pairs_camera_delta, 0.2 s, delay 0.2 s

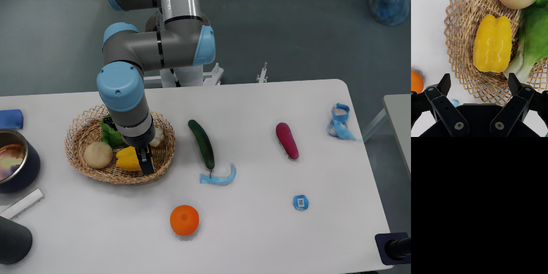R -152 44 828, -2 46 89, -25 -86 44, 88. Camera 856, 0 -46 -89

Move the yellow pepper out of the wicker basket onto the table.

position x=-41 y=-9 z=+9 rotation rx=+0.4 ry=+2.2 rz=+2.9
